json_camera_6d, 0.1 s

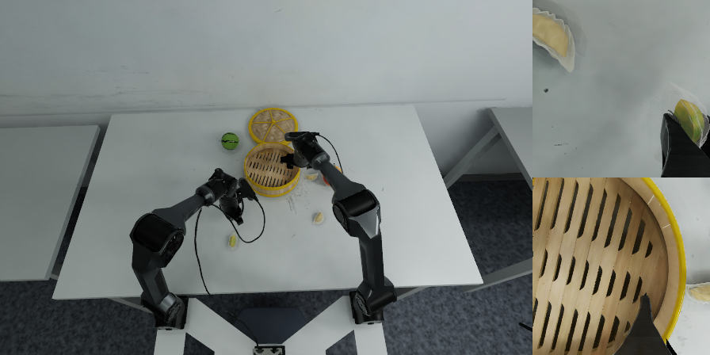R 124 -45 1087, 3 26 97, 100 -2 -2, 53. L -118 131 1029, 1 53 85, 54 71 -45, 17. Camera 996, -2 -52 -86
{"right": {"position": [0.124, -0.045, 1.087], "rotation": [-0.016, -0.966, 0.258, 0.999, -0.023, -0.024], "gripper": 0.053}, "left": {"position": [-0.118, 0.131, 1.029], "rotation": [0.843, -0.463, 0.275, 0.538, 0.711, -0.452], "gripper": 0.017}}

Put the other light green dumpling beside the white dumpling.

{"right": {"position": [0.124, -0.045, 1.087], "rotation": [-0.016, -0.966, 0.257, 0.999, -0.023, -0.023], "gripper": 0.054}, "left": {"position": [-0.139, 0.123, 1.043], "rotation": [0.737, -0.582, 0.344, 0.676, 0.622, -0.395], "gripper": 0.012}}
